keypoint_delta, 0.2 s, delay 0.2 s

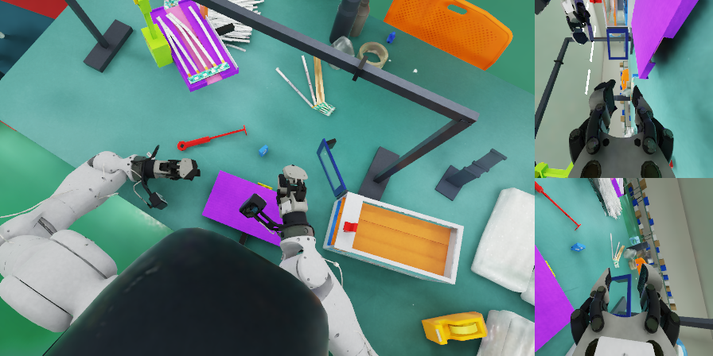R 50 752 199, -12 19 98, 45 -86 22, 49. L -216 895 240, 100 3 -5, -3 100 -1, 27. Camera 982, 0 97 24, 100 0 0

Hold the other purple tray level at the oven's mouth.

R492518498524494509498472497 L510512493485533466497543457
